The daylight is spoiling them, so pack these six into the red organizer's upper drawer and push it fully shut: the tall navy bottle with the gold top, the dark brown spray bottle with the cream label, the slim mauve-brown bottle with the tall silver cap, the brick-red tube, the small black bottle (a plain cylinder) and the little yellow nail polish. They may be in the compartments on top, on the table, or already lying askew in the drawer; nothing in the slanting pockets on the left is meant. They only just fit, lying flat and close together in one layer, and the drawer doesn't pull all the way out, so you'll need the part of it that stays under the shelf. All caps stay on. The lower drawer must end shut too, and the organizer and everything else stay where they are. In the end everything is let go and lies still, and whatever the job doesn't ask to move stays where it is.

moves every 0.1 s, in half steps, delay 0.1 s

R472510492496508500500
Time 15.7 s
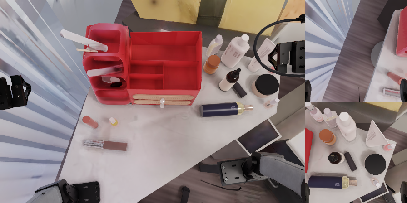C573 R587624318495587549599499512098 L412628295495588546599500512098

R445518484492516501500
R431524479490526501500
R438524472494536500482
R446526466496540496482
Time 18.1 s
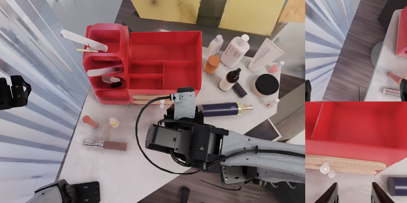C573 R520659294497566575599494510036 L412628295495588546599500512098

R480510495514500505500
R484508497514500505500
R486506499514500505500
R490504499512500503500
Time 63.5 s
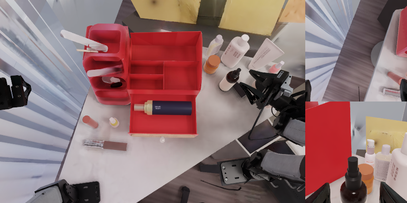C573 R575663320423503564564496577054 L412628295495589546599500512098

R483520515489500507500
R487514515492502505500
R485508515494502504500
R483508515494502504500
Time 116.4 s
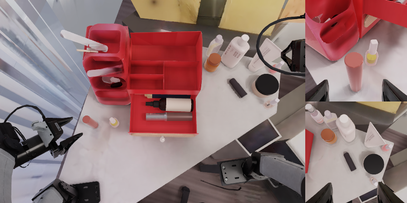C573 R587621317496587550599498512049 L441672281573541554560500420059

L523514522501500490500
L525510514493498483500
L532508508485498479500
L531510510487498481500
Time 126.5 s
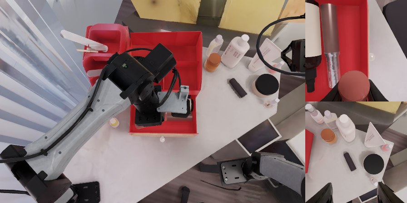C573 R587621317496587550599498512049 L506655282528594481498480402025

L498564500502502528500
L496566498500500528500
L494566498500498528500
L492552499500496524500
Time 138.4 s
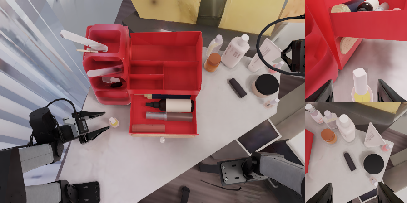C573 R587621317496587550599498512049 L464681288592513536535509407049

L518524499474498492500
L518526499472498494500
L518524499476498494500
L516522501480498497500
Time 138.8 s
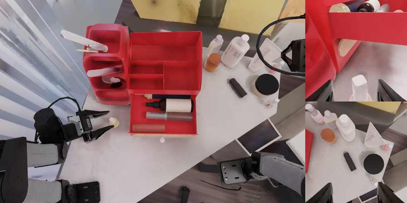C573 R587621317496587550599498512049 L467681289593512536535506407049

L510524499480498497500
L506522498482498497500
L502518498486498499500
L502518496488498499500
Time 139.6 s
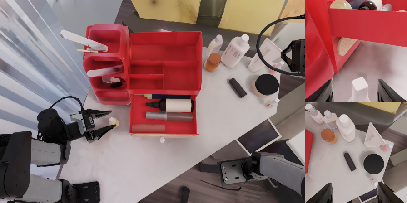C573 R587621317496587550599498512049 L468682290592513536536501407049

L502514496492500499500
L502514496492500499500
L502514496492500499500
L502514496492500499500
L502514496492500499500
L502510496494500500500
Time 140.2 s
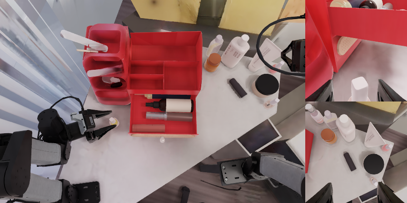C573 R587621317496587550599498512049 L468683289592514536536499407049

L502506496
L500504498
L500504498
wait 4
L500502500498500500495
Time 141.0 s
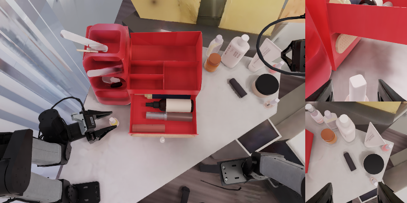C573 R587621317496587550599498512049 L468684289592514536536498407049

L500502500500500500495
L500500500500500500490
L500500500500500500490
L500498500502500500490
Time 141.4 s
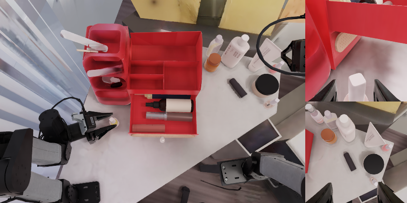C573 R587621317496587550599498512049 L468684289592515536536497407036

L500498500502500500490
L500498502502500500490
L500498502502500500490
L500498502502500500490
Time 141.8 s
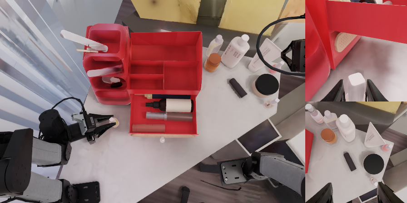C573 R587621317496587550599498512049 L468684289592515536536497407022

L500498502502500500490
L500498502502500500491
L500498502502500500492
L500498502500500500495
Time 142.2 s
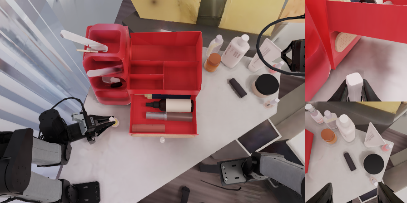C573 R587621317496587550599498512049 L468684289592515536537497407016

L500498500500500500495
L500460500500502500505
L500422502
L503388514508498505500
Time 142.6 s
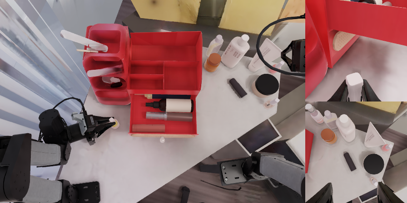C573 R587621317496587550599498512049 L469683286592517534536486408016

L506368536519496509500
L514392555509488519500
L521420568498480526500
L523438568490474531500
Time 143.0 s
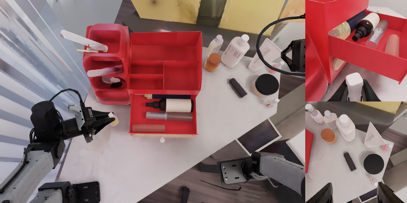C573 R587621317496587550599498512049 L472668290591525534538486409016

L522442564486470533500
L518438553488468535500
L515432547488466535500
L509430537488464533500
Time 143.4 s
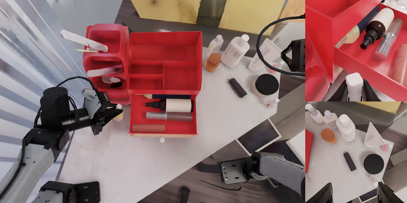C573 R587621317496587550599498512049 L478665294580548536550479416016

L506428530490464531500
L504428522488462529500
L503426518488462529500
L501430518488462527500
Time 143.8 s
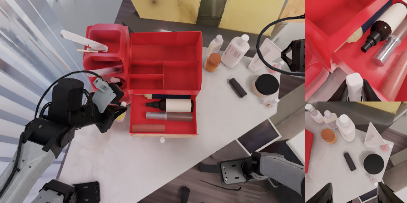C573 R587621317496587550599498512049 L480659293564568536564478427016

L499438518486460527500
L499448518484458527500
L501450518484458525500
L502454522486456523500
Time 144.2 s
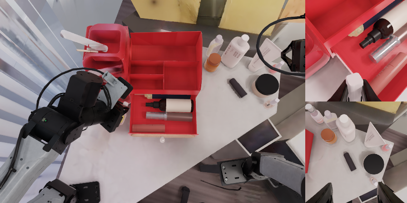C573 R587621317496587550599498512049 L481655292545583532578481441016

L504458524488454523500
L508466529490454523500
L512472531490452523500
L514480535492452524500
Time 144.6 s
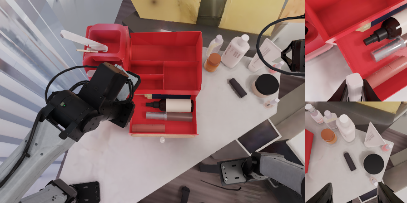C573 R587621317496587550599498512049 L484654292525593527590488458016

L515486537496450524500
L515492541500452524500
L513494539502456522500
L511492537505464516500
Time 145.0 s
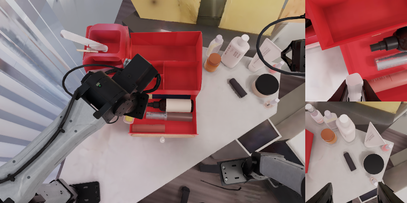C573 R587621317496587550599498512049 L487656295504598521597501478016

L508490533509470513500
L506488528511476511500
L504488524509480511500
L502488524509482511500
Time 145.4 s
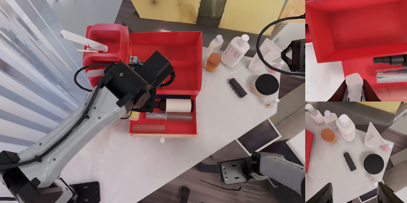C573 R587621317496587550599498512049 L489659297494598521599508489016

L504490524509482511500
L504490522509484511500
L503486520510488507500
L501482518510492503500
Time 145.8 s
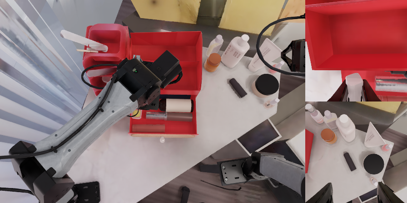C573 R587621317496587550599498512049 L490661299487597520599514496016

L499478516510494501500
L499478514508496501500
L499480512508498501500
L499482512508498501500
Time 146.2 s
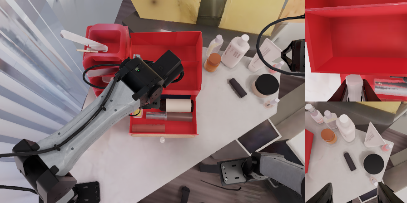C573 R587621317496587550599498512049 L490660299487597520599514498016

L497482512508498503500
L497482512508498503500
L497482512508500503500
L499482512508500501500
L499482510506500500500
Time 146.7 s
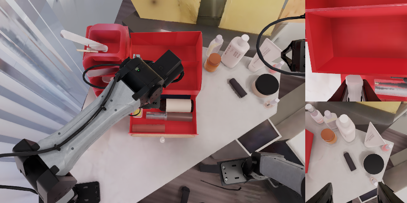C573 R587621317496587550599498512049 L490660300487597521599514498016

L497482510506500500500
L497482510506500500500
L497482510506500500500
L497482510506500500500
L497482510506500500500
L499484510506500500500
L497488508
L498494506
L498496504
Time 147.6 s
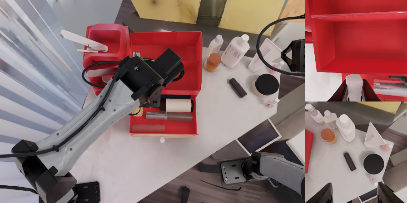C573 R587621317496587550599498512049 L490658300487597522599514499016

L498496504
L498496504
L498496504
L498496502
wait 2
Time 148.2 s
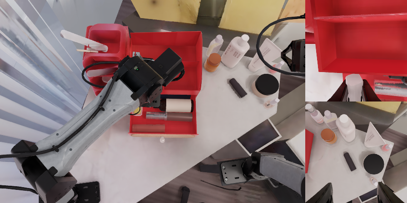C573 R587621317496587550599498512049 L489658301486596523599514499016

hold
L500514500500500500509
L502528498
L500544496
L499554492
L495538492
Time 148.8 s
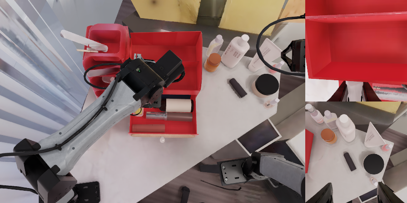C573 R587621317496587550599498512049 L490663301487597522599514498016

L493530491
L493526491
L493528491
L493522491
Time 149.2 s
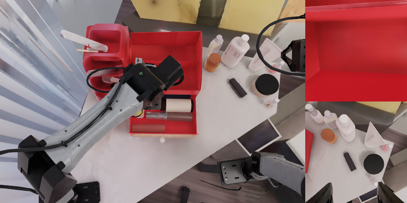C573 R587621317496587550599498512049 L491668301486596523599514498016

L491514487
L491512485
L491514483
L491514481
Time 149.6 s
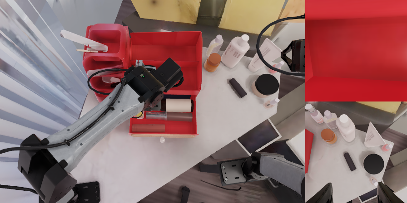C573 R587621317496587550599498512049 L490671301486596522599515498016

L493510481
L493510481
L493510481
L493510481
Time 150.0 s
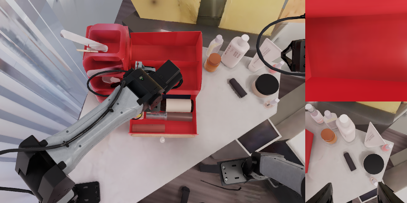C573 R587621317496587550599498512049 L490671301486596524599514498016

L493510481
L493510481
L495510484
L499508490
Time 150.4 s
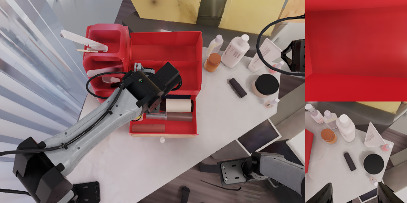C573 R587621317496587550599498512049 L489672299486596524599515499017

L500504494
hold
hold
hold
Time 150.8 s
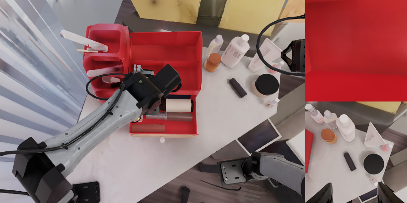C573 R587621317496587550599498512049 L489672299485596523599516499017

hold
L502498498500500498514
L502498498500500498507
L504496500
L504494502
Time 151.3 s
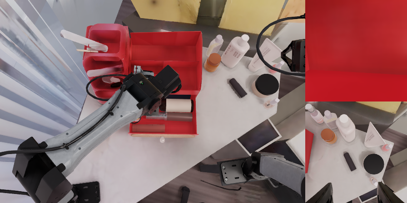C573 R587621317496587550599498512049 L489673298485596522599516499024

L504494502
L504492502
L504492502
R496530498494496502500 L506468496
R490560495488494501500 L511446491
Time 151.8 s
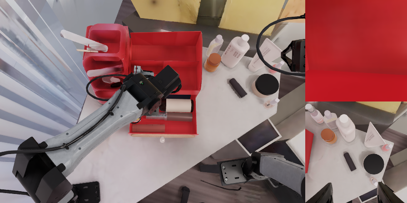C573 R587621318496587550599498512048 L489673298484596522599517499024

R486576493484492503500 L517426491
R486578493486488501500 L516412499509502493500
R486578493488482499500 L506408498508504495500
R484574493490480497500 L498412498508506495500
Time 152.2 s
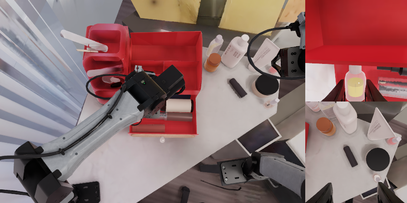C573 R587636317494591541599499515048 L488664294482596519598519497024

R484572495490478497494 L476418502508510495500
R484572497492476495494 L452424503506514496500
R484572497492476495500 L432430503504516500500
R486552495494480498500 L445446508504514500500
